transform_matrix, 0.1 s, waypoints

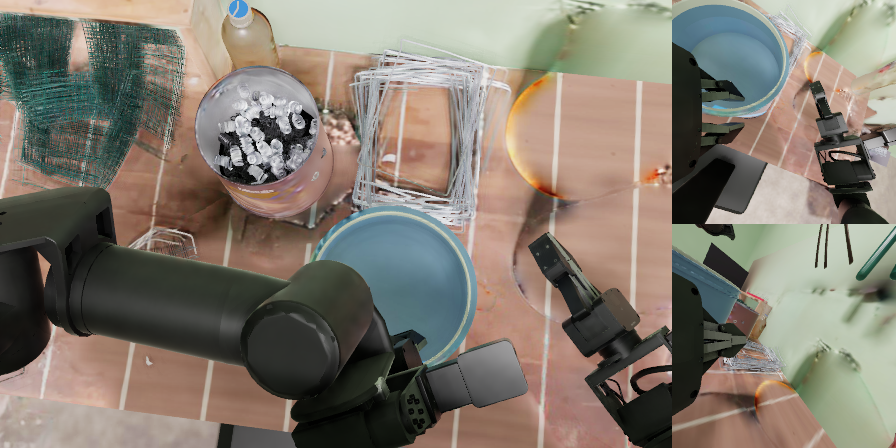R 325 -159 125, 75 65 -10, 29 -46 -84, 0. L 177 -29 171, 27 -25 -93, -88 -47 -13, 35. Camera 165 23 984, 18 7 -98, 14 -99 -4
right matrix: 0.591 0.294 0.751 0.325 -0.599 -0.464 0.653 -0.159 0.541 -0.835 -0.098 0.125; gripper: 0.000
left matrix: 0.400 -0.875 0.272 0.177 -0.847 -0.466 -0.255 -0.029 0.350 -0.128 -0.928 0.171; gripper: 0.035

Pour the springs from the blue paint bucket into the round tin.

right matrix: 0.590 0.295 0.752 0.325 -0.599 -0.464 0.652 -0.158 0.541 -0.835 -0.098 0.125
left matrix: 0.405 -0.877 0.257 0.180 -0.844 -0.467 -0.263 -0.030 0.351 -0.111 -0.930 0.214; gripper: 0.036
